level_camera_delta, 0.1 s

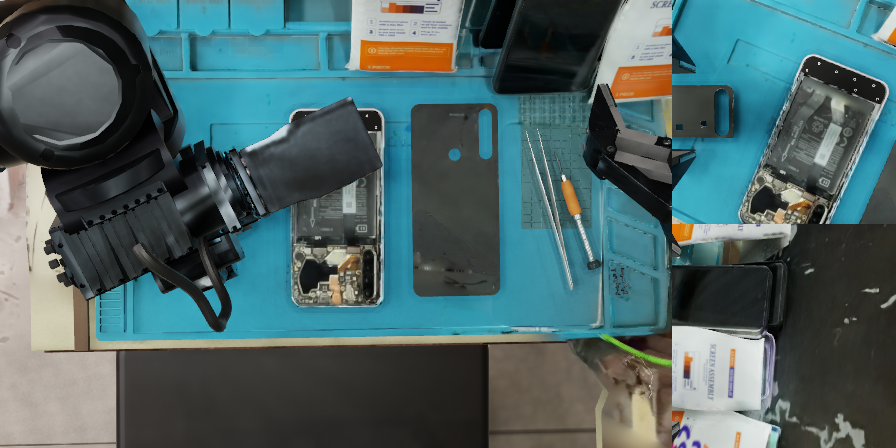R 248 571 93, -10 59 80, 99 -1 14, 107. L -73 674 -2, 0 100 0, 40 0 -92, 57. Camera 714, 5 100 -1, 100 -5 0

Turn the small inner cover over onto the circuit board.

L498510500500501500499
